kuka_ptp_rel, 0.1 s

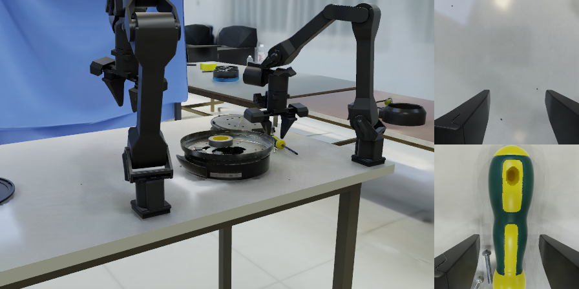R joints 27 94 54 -46 5 36, 258 -196 30, 11 -5 -99, -17 -98 3, 42. L joints -11 66 64 -72 -1 51, 222 269 177, 28 -4 -96, -85 -48 -22, 40. Camera -805 625 385, 83 -48 -28, -50 -86 0

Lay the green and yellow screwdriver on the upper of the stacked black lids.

R: PTP_REL {A1 -0.02, A2 0.25, A3 -0.19, A4 0.45, A5 0.00, A6 -0.01}
R: GRIP(42.0)
L: GRIP(39.7)
